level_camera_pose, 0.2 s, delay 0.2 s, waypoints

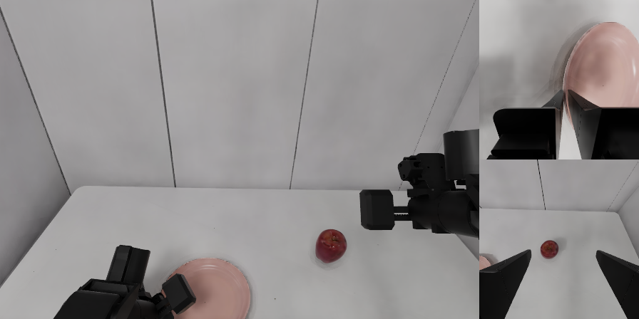R 295 341 384, -1 63 77, 100 -1 2, 86. L -140 591 306, 22 87 43, 79 -42 45, 4. Camera 617, 2 54 84, 100 -3 0
R574585346499563577600499502086 L465648327522587543579458545004

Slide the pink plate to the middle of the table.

R574585346499563578600498502086 L467648329523587543578457545000
